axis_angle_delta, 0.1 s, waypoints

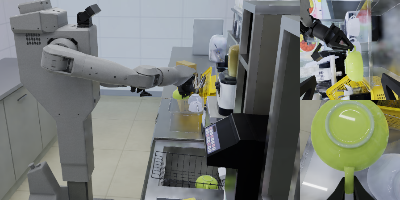R 628 322 199, -12 52 -85, 98 22 0, 11. L 418 374 232, 89 -42 -14, -13 5 -99, 89. Base. Head 0 55. Camera 537 -1716 915, -6 94 -34, 100 6 0

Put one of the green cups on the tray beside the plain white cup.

right position: -0.2 0.0 -0.8; rotation: -0.55 -0.59 0.59 1.0; gripper: 0.0
left position: 0.0 0.0 0.0; rotation: -0.74 0.05 0.67 0.3; gripper: 9.0
base: 0.0 0.0 0.0
